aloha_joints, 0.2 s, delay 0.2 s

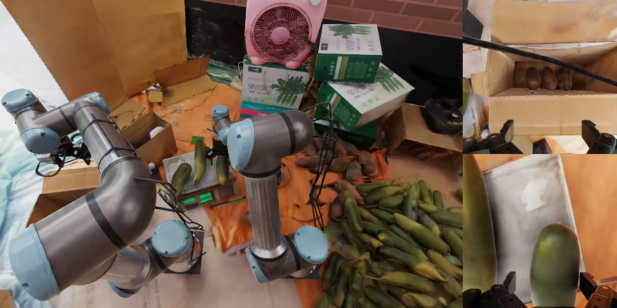R joints 110 -57 105 -122 -85 -166, 437 100 140, -28 -1 -96, 8 -100 -2, 83. L joints 131 -94 107 -100 -88 30, 242 616 421, -6 -1 -100, -17 98 0, 88. Camera -195 43 1211, 54 0 -84, 4 -100 2
[2.278, -1.641, 1.865, -1.746, -1.543, 0.532, 1.00, 1.912, -0.997, 1.829, -2.134, -1.478, -2.893, 0.95]

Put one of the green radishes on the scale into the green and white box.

[1.879, -1.573, 1.764, -1.510, -1.525, 0.143, 1.00, 1.822, -1.233, 1.925, -2.030, -1.514, -2.977, 0.95]
